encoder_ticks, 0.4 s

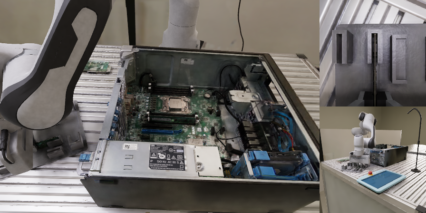R joints 11 53 -31 -98 39 139 48, 620 -200 30, -1 0 -100, -69 -72 1, 3. Camera 750 189 478, -65 -22 -73, -38 93 5
2176,2648,1692,930,2491,3631,2598,3

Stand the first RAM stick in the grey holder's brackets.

2175,2648,1692,930,2494,3632,2596,43
